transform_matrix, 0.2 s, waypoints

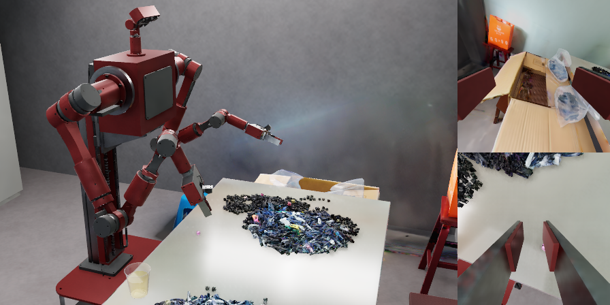R 394 -265 78, 39 15 -91, 36 -93 0, 23. L 465 421 116, 94 0 -34, 10 -95 28, 92. Camera 983 -1680 849, -32 88 -34, 94 34 0
right matrix: 0.846 0.362 0.392 0.394 0.328 -0.932 0.153 -0.265 0.420 -0.001 -0.907 0.078; gripper: 0.023
left matrix: 0.327 0.100 0.940 0.465 0.299 -0.954 -0.002 0.421 0.897 0.282 -0.342 0.116; gripper: 0.092

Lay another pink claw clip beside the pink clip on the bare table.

right matrix: 0.812 0.449 0.372 0.426 0.408 -0.893 0.187 -0.161 0.416 0.000 -0.909 0.088; gripper: 0.021
left matrix: 0.327 0.101 0.940 0.465 0.298 -0.955 -0.001 0.422 0.897 0.280 -0.342 0.116
